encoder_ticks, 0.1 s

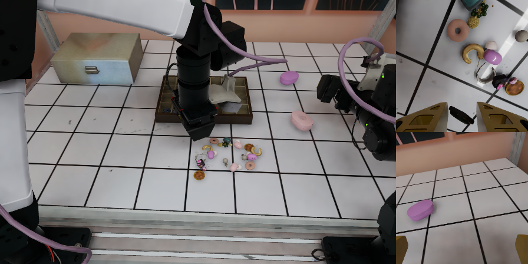R joints -5 90 12 65 2 7, 362 -337 101, 97 -11 -22, -13 -98 -11, 93. L joints -51 112 85 -64 0 12, 233 27 67, 0 1 -100, -88 -47 0, 19. Camera -151 4 468, 69 3 -72, 3 -100 -1
1994,3067,2184,2787,2072,2131,93,1471,3320,3021,1322,2045,2184,19

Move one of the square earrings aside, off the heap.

1994,3067,2184,2787,2072,2131,93,1515,3325,2962,1395,2046,2247,18
